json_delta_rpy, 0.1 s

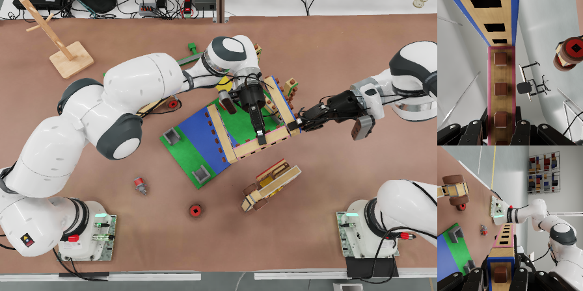R 218 -190 360, -30 91 -28, -7 27 96, 32. L 188 -107 333, -98 -17 -5, 9 -27 -96, 32. Camera -87 15 1036, 35 1 -94, -1 -100 -1

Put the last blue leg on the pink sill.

{"right": {"position": {"x": -0.5, "y": 1.6, "z": -0.6}, "grip": 0.00}, "left": {"position": {"x": 0.4, "y": -1.7, "z": 1.0}, "rotation": {"roll": -0.1, "pitch": 0.1, "yaw": 0.5}, "grip": 0.00}}
